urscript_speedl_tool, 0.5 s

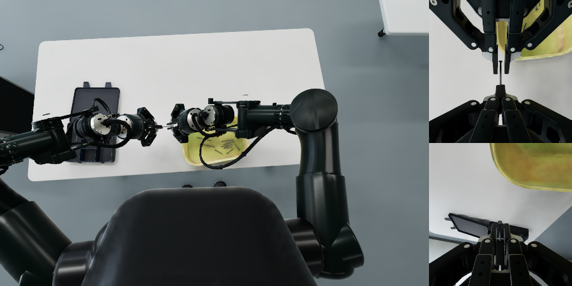R -154 806 191, -62 78 6, 11 17 -98, 12. L -197 801 186, 41 89 20, 12 16 -98, 2. Camera 935, 0 99 16, 100 0 0

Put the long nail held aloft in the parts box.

speedl(in_tool([0.046, 0.014, -0.057, 0.00, 0.16, 0.14]), a=5) # right
rq_move(219) # right
speedl(in_tool([-0.116, -0.006, -0.079, 0.18, 0.02, -0.50]), a=5) # left
rq_move(255) # left
